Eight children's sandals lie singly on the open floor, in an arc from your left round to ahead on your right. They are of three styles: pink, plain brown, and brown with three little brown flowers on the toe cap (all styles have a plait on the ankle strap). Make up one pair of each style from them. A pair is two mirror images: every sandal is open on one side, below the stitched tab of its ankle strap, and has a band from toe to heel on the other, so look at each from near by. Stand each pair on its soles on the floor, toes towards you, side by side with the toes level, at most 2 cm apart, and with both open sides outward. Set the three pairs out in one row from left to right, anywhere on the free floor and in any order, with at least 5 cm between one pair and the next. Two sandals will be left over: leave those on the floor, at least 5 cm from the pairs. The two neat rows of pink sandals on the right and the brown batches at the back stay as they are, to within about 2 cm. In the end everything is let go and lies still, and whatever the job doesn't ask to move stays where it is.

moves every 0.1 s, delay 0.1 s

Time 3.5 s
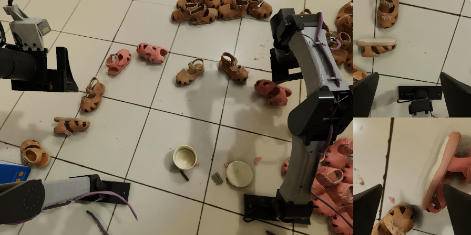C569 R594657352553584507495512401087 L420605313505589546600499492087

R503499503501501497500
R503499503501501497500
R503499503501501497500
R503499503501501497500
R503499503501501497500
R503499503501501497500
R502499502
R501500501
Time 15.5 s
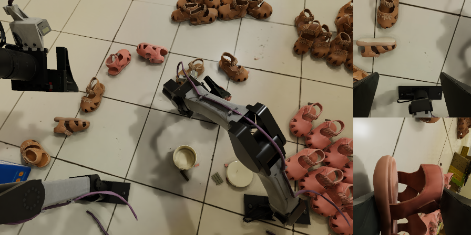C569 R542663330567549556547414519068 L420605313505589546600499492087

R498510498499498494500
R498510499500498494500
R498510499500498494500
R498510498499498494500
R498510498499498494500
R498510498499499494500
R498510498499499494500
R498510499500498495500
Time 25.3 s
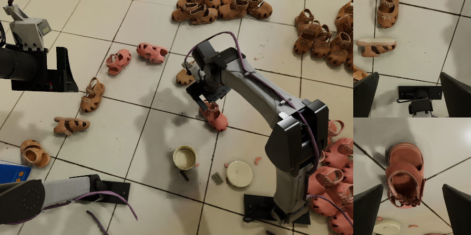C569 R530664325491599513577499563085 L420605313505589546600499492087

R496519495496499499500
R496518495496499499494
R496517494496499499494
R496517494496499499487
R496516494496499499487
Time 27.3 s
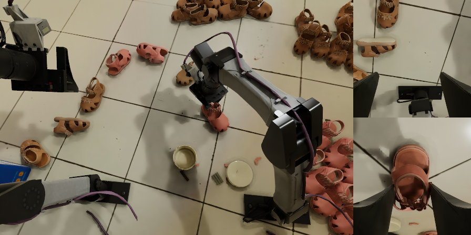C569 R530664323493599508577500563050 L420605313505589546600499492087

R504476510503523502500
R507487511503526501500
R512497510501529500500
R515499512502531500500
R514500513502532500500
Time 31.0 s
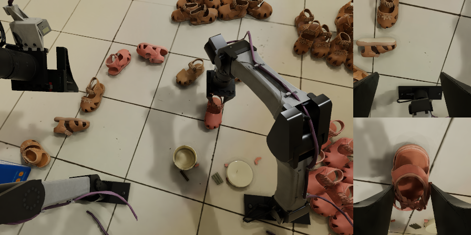C569 R536665328500599512600500495050 L420605313505589546600499492087

R504500501
R502499500
R502498500
R502498501
R502498500
R502496501500498499500
R503493502500495499500
R502496503501495499500
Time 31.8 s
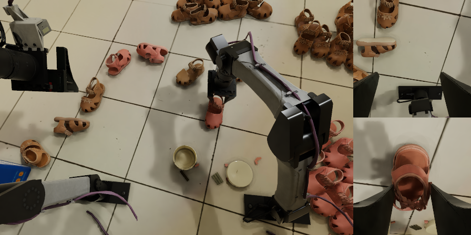C569 R537665328501599512600500493050 L420605313505589546600499492087

R501499505501495499500
R501502504501497500500
R501504504
R501504503
R501504501
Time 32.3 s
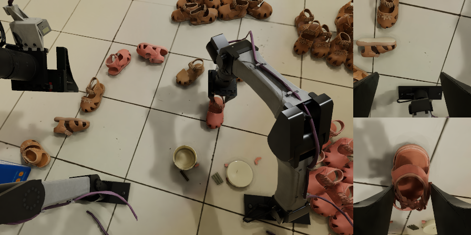C569 R537665328501599512600500495050 L420605313505589546600499492087

R501504500500498499522
R501503500500498499522
R501502500500498499514
hold
hold
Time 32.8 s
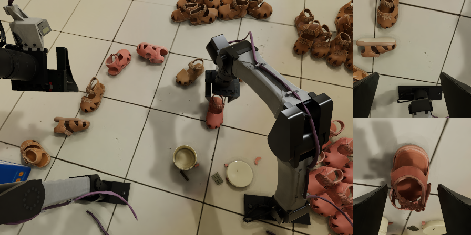C569 R537666328501599513600500495071 L420605313505589546600499492087

hold
R500489499
R500476498
R498457499
R496443503503499502500
R500460518507493506500
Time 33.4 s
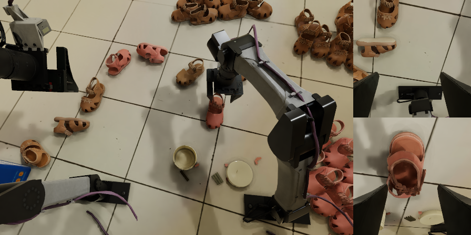C569 R539658326503600509600498497071 L420605313505589546600499492087

R505484531509486510500
R511501535508481512516
R513503536508478513515
R511503534509476512509
R509502533510475511500
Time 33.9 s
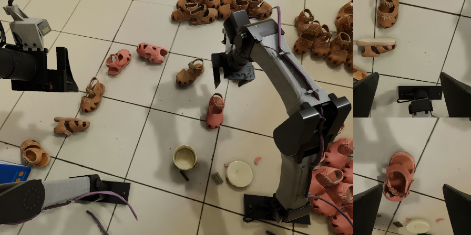C569 R545652339491597522599507511086 L420605313505589546600499492087

R509501533512474510500
R509501534513474510500
R510499533515475509500
R510499532515475508500
R503499519510481506500
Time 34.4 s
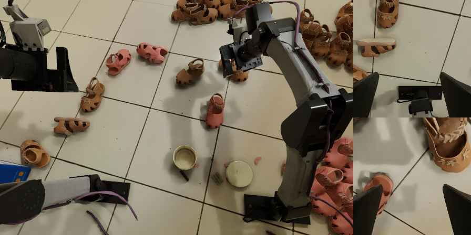C569 R553654355474590535591511539086 L420605313505589546600499492087

R502502516509482504500
R500501517510484504500
R502501517510485504500
R502504509505488504500
R501505507504490503500
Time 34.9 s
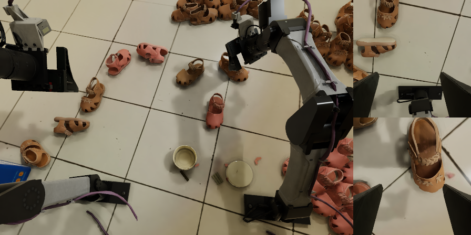C569 R557653363466583543583505556086 L420605313505589546600499492087

R499505507504490503500
R498504507504491503500
R498505506503492504500
R499505506503492504500
R499505505503493504500
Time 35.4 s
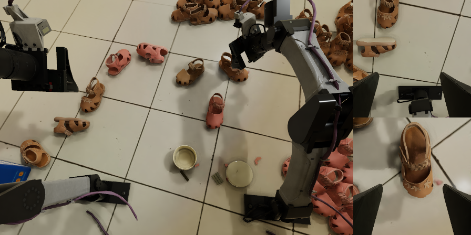C569 R559653367462580546578501563086 L420605313505589546600499492087

R499505505503493503500
R497505503501494503500
R495504501500495503500
R494503501500496504500
R494501500500497504500
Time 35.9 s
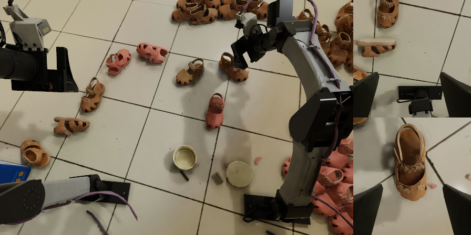C569 R561654369460579547575499566086 L420605313505589546600499492087

R494500500500497504500
R494501500500497504500
R494501500500498503500
R494501499499498503500
R494501499499498503500
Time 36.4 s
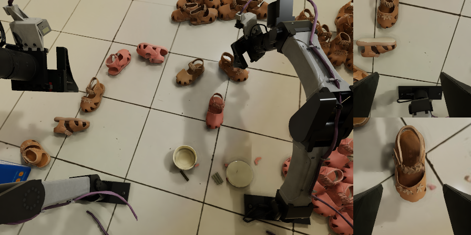C569 R561654369459578547574498567086 L420605313505589546600499492087

R494501499499498503500
R495501499499498503500
R495501499499498503500
R494501499499498503500
R494501499499498503500
R494501499499498503500
R494501499499498503500
R494501499499498503500
R495501499499498503500
R496500499499499503500
R497498500
R499497501
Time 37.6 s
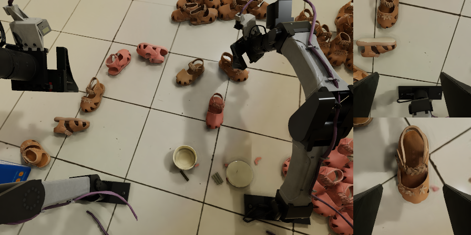C569 R560655369457578545573501568086 L420605313505589546600499492087

R499497501
R499497501
R500497501
R500497501
R500497502
R500497502
R494501510
R488505517
R483514520
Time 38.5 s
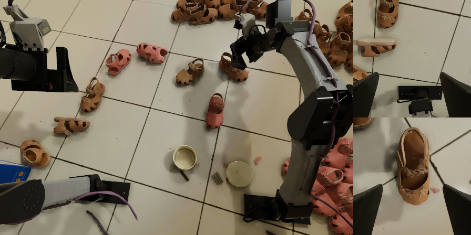C569 R559656370456578545573501568086 L420605313505589546600499492087

R481522518
R479522516
R480519516
R484512515502502499500
R487508514503503499500
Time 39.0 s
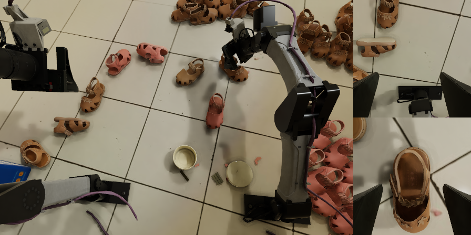C569 R554666376455578543572503569086 L420605313505589546600499492087

R490504512503503499500
R491502509502502499500
R493500507
R494499505
R495497504501502499494
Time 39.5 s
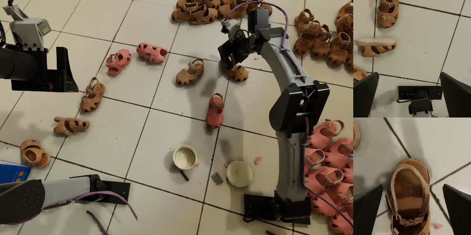C569 R552670379456578545573502568086 L420605313505589546600499492087

R495496503502501499494
R495497503501501499487
R495497502501501499487
R495497502501501499487
R495498501501501499487
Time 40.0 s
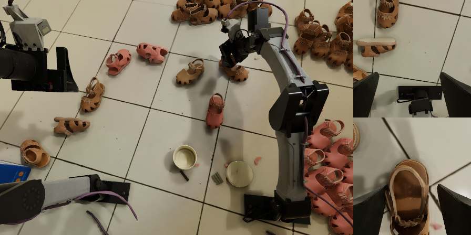C569 R552669380456577545573502568068 L420605313505589546600499492087

R495497502501501499487
R496498502501501499487
R497498502501502499487
R498498502501502499487
R498498502501502499487
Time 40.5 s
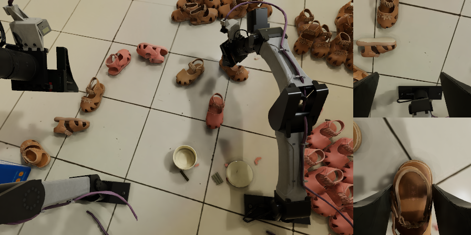C569 R551669380456577545573502568054 L420605313505589546600499492087

R497498502501501499494
R498498502501501499494
R497483503504502500494
R496467504507502500504
R493446502511503501500
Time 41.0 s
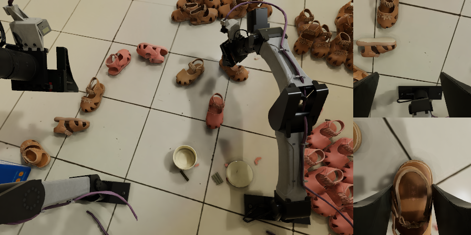C569 R551669380456577545573502568053 L420605313505589546600499492087

R491424499514504502500
R491426499513503502500
R480420491511507502500
R471424482508511502500
R464443473501515502500
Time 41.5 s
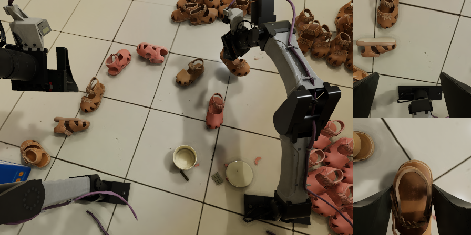C569 R549655379457573553576498565053 L420605313505589546600499492087

R462458469497517502500
R471471472496518501500
R476479473495520500500
R476479473496521499500
R477475474498521499500
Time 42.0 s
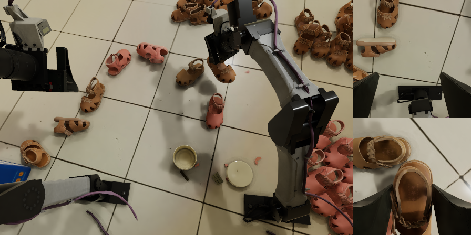C569 R533650367465579551585504553053 L420605313505589546600499492087

R473471473500521499500
R472470472502522499500
R473471473502523499500
R473473472504523499500
R473473474506524500500
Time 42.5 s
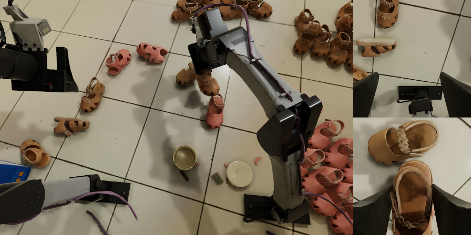C569 R520652355479585549594503535053 L420605313505589546600499492087

R473472475507524500500
R483471482507519500500
R483471484510519501500
R478471485512520501500
R476473481512521501500
